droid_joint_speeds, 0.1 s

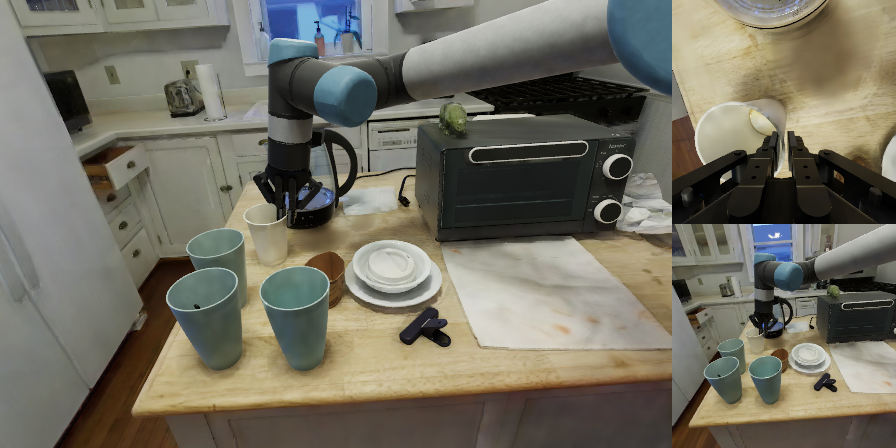R joints -179 -38 51 -111 -83 51, 846 173 105, 13 12 -99, -75 -63 -17, 9. Camera 302 466 409, 70 -53 -48, -63 -77 -6

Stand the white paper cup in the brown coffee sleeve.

[-0.13, -0.25, 0.68, -0.90, 0.43, -0.03, 0.89]
